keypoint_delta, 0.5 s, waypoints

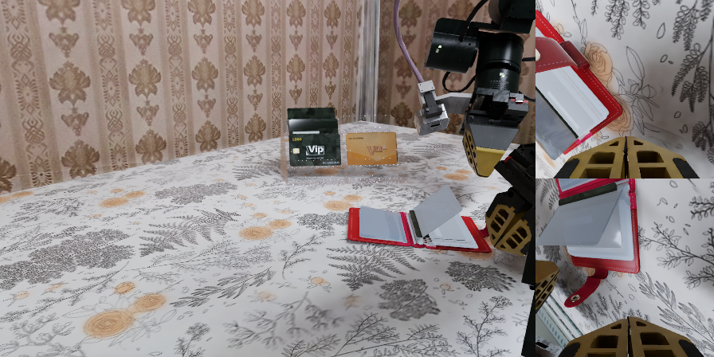R 290 162 571, -26 82 -51, 24 57 79, 0. L 247 199 423, -31 86 41, 43 51 -74, 0. Camera 228, 0 30 95, 100 0 0

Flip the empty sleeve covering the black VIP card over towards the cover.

R489502498487482485485486483 L503489508500488527502485525
